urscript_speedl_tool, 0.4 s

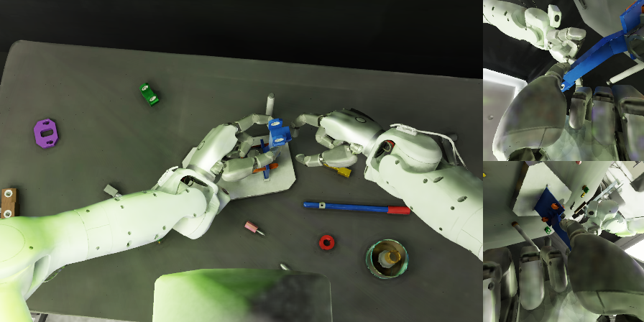R 114 937 310, -71 70 -9, 13 0 -99, 37, tips -53 -67 200, -50 -112 199, -29 -73 101, -9 -77 96, 10 -85 87. L 63 886 306, 95 25 18, -19 0 98, 25, tips -44 80 195, -44 113 194, -23 80 98, -2 81 92, 15 86 84. Camera 1053, 0 96 28, 100 0 0

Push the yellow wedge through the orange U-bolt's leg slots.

speedl(in_tool([0.194, 0.047, -0.059, 0.45, 0.48, 0.61]), a=5) # right
rq_move(173) # right
set_thumb([0.003, -0.007, -0.002]) # right
set_index([0.001, 0.003, -0.001]) # right
set_middle([0.000, 0.000, 0.000]) # right
set_ring([0.000, 0.000, 0.000]) # right
set_little([0.000, 0.000, 0.000]) # right
speedl(in_tool([0.000, 0.000, 0.000, 0.00, 0.00, 0.00]), a=5) # left
rq_move(255) # left
set_thumb([0.000, 0.000, 0.000]) # left
set_index([0.000, 0.000, 0.000]) # left
set_middle([0.000, 0.000, 0.000]) # left
set_ring([0.000, 0.000, 0.000]) # left
set_little([0.000, 0.000, 0.000]) # left
